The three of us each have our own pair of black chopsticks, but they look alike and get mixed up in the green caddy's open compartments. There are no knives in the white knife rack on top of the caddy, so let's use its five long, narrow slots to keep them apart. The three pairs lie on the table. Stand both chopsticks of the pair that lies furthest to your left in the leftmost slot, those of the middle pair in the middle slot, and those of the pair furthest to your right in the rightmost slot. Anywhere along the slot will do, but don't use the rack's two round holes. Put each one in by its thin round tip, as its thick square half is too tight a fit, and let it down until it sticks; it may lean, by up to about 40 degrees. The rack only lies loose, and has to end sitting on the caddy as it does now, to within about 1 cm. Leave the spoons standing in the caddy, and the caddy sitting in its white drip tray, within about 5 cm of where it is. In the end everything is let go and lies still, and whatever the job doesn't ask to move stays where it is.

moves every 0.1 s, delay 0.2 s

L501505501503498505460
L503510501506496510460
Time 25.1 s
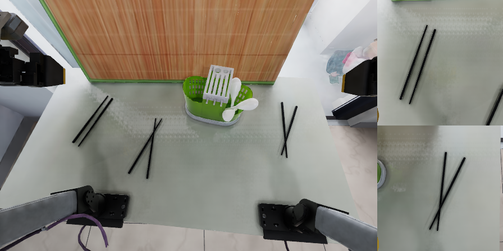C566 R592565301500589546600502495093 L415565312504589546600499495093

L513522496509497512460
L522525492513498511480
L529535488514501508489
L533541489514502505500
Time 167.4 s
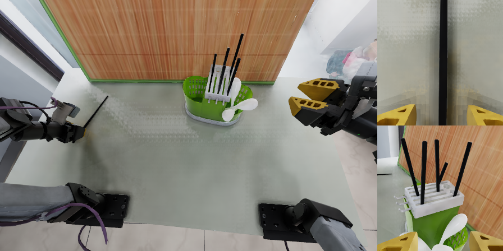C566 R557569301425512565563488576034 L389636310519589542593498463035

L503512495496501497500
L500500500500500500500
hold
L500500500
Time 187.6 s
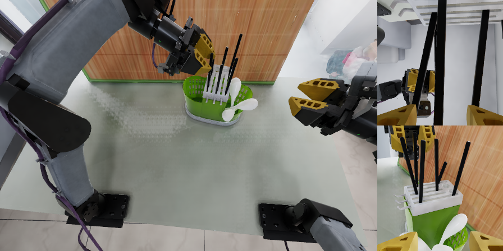C566 R557569301425512565563488576034 L514571322584548474530499596034

L447488506496487502500
L439482499495485502500
L442482492497486503500
L448486490497487504500
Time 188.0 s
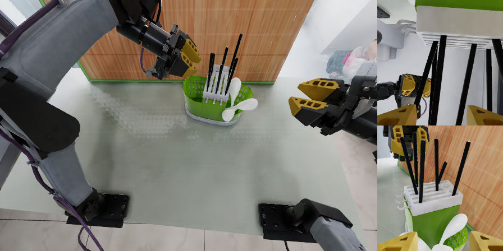C566 R557569301425512565563488576034 L501573326585549481518507598034

L460488492500490502500
L467491495501491501500
L476492496502493500500
L482490496504495499500
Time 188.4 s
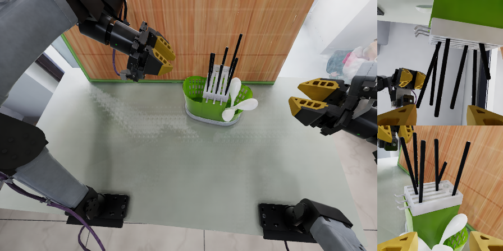C566 R557569301425512565563488576034 L488571325586550489506511599034

L489488497505497498500
L493488498505498498500
L495488499505498498500
L495488499504498499500
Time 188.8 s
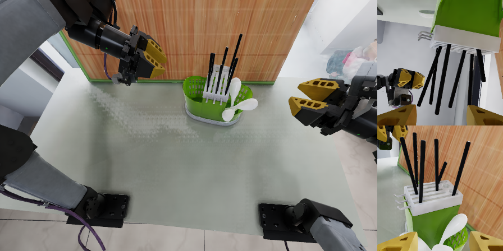C566 R557569301425512565563488576034 L485571324586550491504512599034

L495488498504498499500
L495487498504498499500
L495487499504498499500
L495487498504498499500
L495487498504498499500
L495487498504498499500
L495487498504498499500
L494487499504498499500
L495489499504499499500
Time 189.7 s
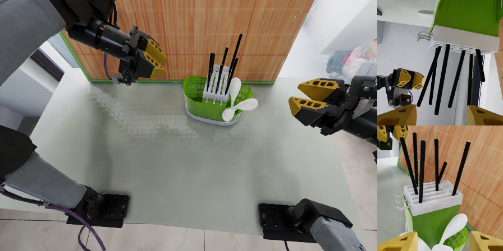C566 R557569301425512565563488576034 L485571324586550491503511599034

L496493500503499499500
L498497501
L498498501
L499497501
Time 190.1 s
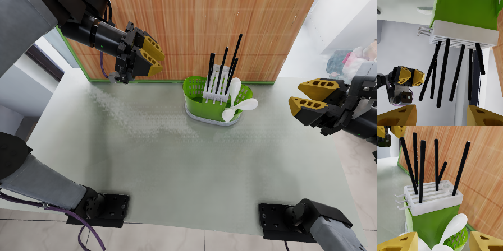C566 R557569301425512565563488576034 L484569324587549493503509600034

L498497501
L498498501
L498498500
L499498500
L499498500
L498497500
L498497500
L498497500
L498497500
L498497500
L498497500
L499497500
L499498500
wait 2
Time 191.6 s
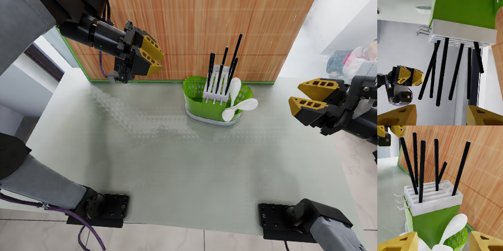C566 R557569301425512565563488576034 L483569324587549494502508600034

hold
hold
hold
hold
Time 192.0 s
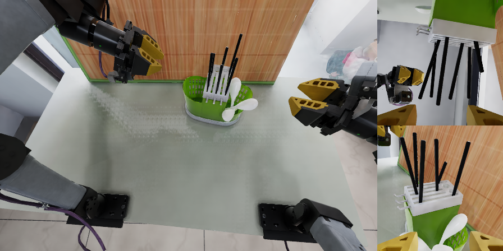C566 R557569301425512565563488576034 L483568324587549494502508600034

done
